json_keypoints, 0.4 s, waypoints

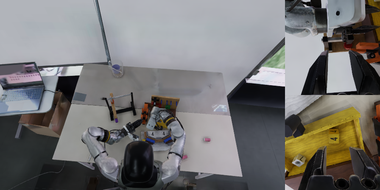R 357 -92 62, 16 -6 -99, 44 90 2, 30. L 301 6 152, 60 -80 -2, 5 7 -100, 26. Camera -90 -17 1136, 51 2 -86, 4 -100 0
{"right": {"points": [338.3, -85.5, 180.6, 346.1, -114.6, 61.8, 367.9, -69.9, 62.7]}, "left": {"points": [228.7, 101.2, 154.9, 302.4, 7.1, 129.3, 300.1, 4.1, 175.1]}}

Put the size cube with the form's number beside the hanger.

{"right": {"points": [336.2, -85.0, 143.8, 343.7, -114.6, 25.2, 365.4, -71.1, 25.7]}, "left": {"points": [228.6, 100.9, 155.1, 302.4, 7.0, 128.8, 300.0, 3.8, 175.8]}}
